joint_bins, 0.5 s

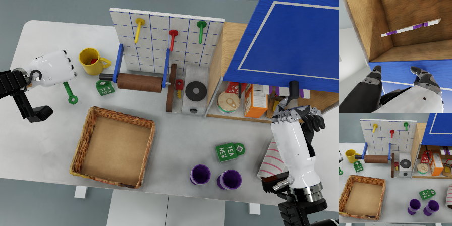R joints -11 -32 76 131 129 11 -1, 403 -261 259, 89 -43 -11, 45 86 25, 48, tips -3 132 204, -1 183 211, -19 118 166, -41 124 160, -62 131 156. L joints -77 59 16 -73 127 13 -18, 475 349 63, 23 17 -96, 58 -81 0, 12, tips 13 124 200, 15 158 215, 27 115 170, 49 119 164, 70 124 158. Camera 176 0 757, 32 3 -95, 13 -99 1

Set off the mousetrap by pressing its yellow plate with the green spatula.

99 109 125 124 110 98 96 130 128 128 128 128 128 128 128 128 128 128 128 128 128 128 128 102 145 115 116 94 104 79 0 128 128 128 128 128 128 128 128 128 128 128 128 128 128 128
